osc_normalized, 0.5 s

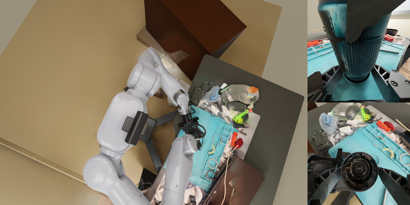R 362 94 117, 35 36 -86, 71 -70 0, 76. L 361 95 23, 65 -66 -38, -71 -71 1, 59. Camera 120 14 1039, -7 17 -98, 92 39 0

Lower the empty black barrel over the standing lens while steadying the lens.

[0.004, -0.002, -0.021, 0.004, -0.005, -0.001, -1.00, 0.000, 0.000, 0.000, 0.000, 0.000, 0.000, -0.09]
